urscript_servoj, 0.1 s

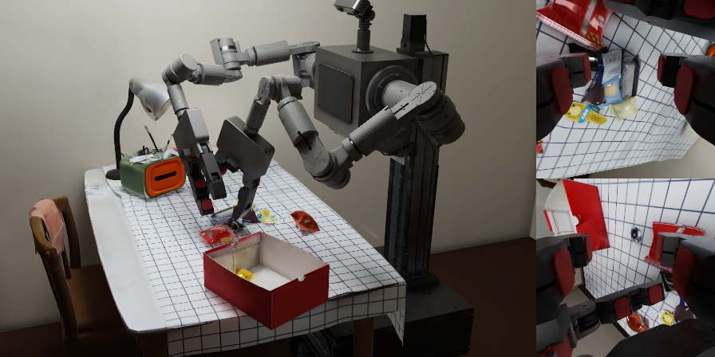R joints -7 88 29 -40 -78 -84 -154, 500 29 132, -11 66 -74, 11 -73 -67, 106. L joints -138 -107 152 -93 -36 97 -112, 434 -66 92, 17 -43 -89, 42 -78 46, 106. Camera 943 1740 851, -32 -88 -34, -94 34 0
servoj([-0.1246, 1.5274, 0.5056, -0.6972, -1.3683, -1.4620, -2.6956]) # right
rq_move(0) # right
servoj([-2.4128, -1.8669, 2.6467, -1.6154, -0.6241, 1.6995, -1.9480]) # left
rq_move(0) # left

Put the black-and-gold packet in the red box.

servoj([-2.4129, -1.8922, 2.6566, -1.5386, -0.6075, 1.6568, -1.9267]) # left
